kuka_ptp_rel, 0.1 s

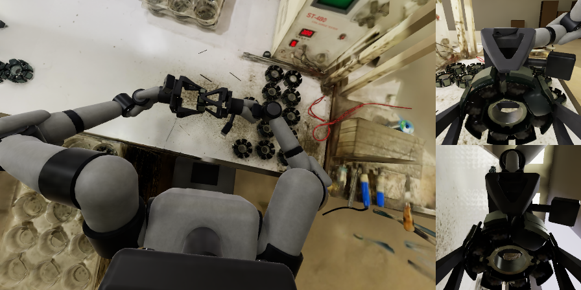R joints -7 41 -29 -115 -59 -56 2, 388 47 158, 0 100 -1, 0 1 100, 83. L joints -39 67 -73 -102 55 -40 -54, 390 65 161, 0 -100 -1, -100 0 0, 83. Torso joints 589. Base. Camera 152 15 742, 15 -6 -99, 13 -99 8

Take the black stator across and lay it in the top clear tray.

R: GRIP(46.6)
L: GRIP(42.1)
